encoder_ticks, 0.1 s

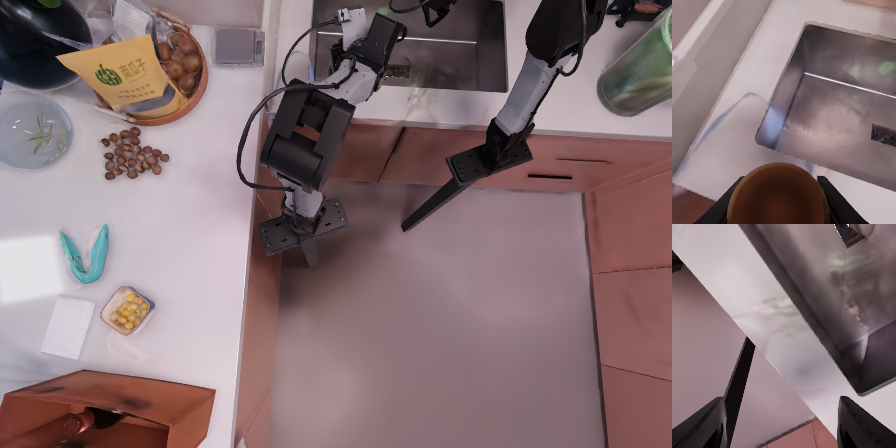R joints 9 105 94 -80 0 -24, 334 -201 304, 0 -1 -100, 54 -84 1, 56. L joints -47 91 52 -10 -33 -31, 338 26 270, 78 -3 -63, -5 -100 -2, 34. Camera -173 271 1036, 17 -11 -98, -35 -93 4
2147,3241,3123,1137,2052,1777,56,1517,3088,2643,1936,1669,1700,34

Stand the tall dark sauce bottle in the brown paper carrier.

2147,3241,3123,1137,2052,1777,57,1532,3002,2675,1900,1602,1662,0
